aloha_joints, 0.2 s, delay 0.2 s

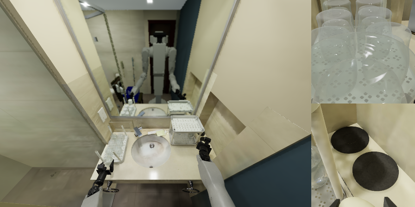R joints 8 -5 -3 88 -17 -13 -29, 568 -380 195, 76 -48 -43, -53 -85 0, 36. L joints -14 6 27 -68 7 -23 29, 450 480 104, 98 0 -18, -1 -100 -2, 70. Torso joints -47. Base. Camera 153 61 983, 79 1 -61, 0 -100 0
[-0.252, 0.105, 0.473, -1.195, 0.115, -0.400, 0.514, 0.78, 0.140, -0.079, -0.061, 1.540, -0.303, -0.228, -0.503, 0.40, -0.047, 0.000, 0.000, 0.000]

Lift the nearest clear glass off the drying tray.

[-0.357, 0.086, 0.474, -1.302, 0.135, -0.381, 0.570, 0.63, 0.191, -0.091, -0.022, 1.685, -0.299, -0.335, -0.471, 0.19, -0.047, 0.000, 0.000, 0.000]
